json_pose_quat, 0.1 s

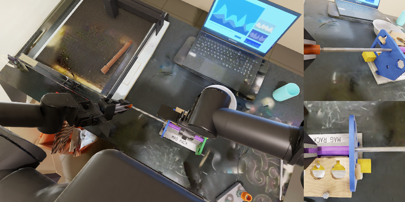R 315 -56 119, 0 1 -100, 100 5 0, 8. L 290 219 102, 64 -47 -61, -71 -4 -71, 17. Camera 166 16 899, 24 13 -96, 49 -87 0
{"right": {"position": [0.315, -0.056, 0.119], "rotation": [0.002, -0.689, -0.725, -0.003], "gripper": 0.008}, "left": {"position": [0.290, 0.219, 0.102], "rotation": [0.104, -0.581, 0.685, -0.428], "gripper": 0.017}}

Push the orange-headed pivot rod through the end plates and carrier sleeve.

{"right": {"gripper": 0.000}, "left": {"position": [0.291, 0.208, 0.103], "rotation": [0.098, -0.576, 0.685, -0.434], "gripper": 0.000}}
